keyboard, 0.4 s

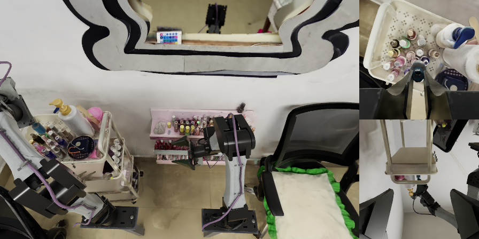R -21 851 376, -94 35 -3, 3 -1 -100, 86. L -520 578 375, -27 73 62, 91 0 41, 16. Camera 950, 0 83 55, 100 0 0

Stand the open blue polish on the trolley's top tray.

L> a31 w40 e1 x16
